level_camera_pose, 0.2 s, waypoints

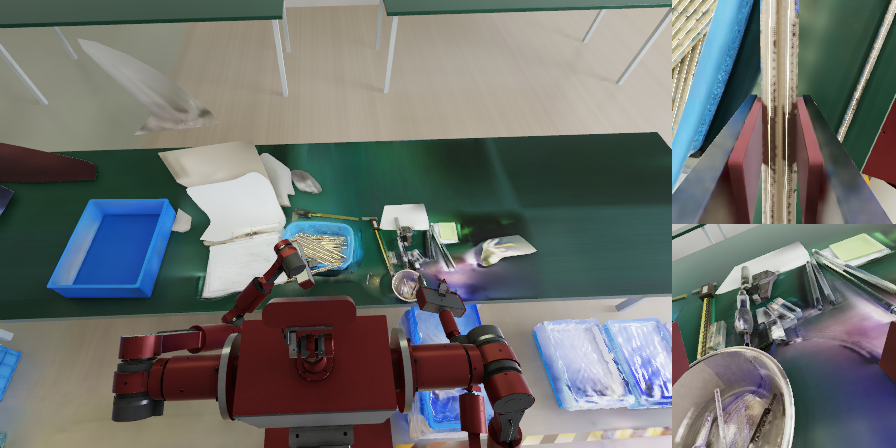R 353 1225 564, -5 37 93, 95 31 -7, 92. L -113 1212 591, 20 97 16, 33 9 -94, 14. Camera 1320, -1 83 56, 100 1 0
R588806391495537593595531493092 L472803398520597516533509406014

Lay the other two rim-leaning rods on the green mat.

L477809391528595515513511402000
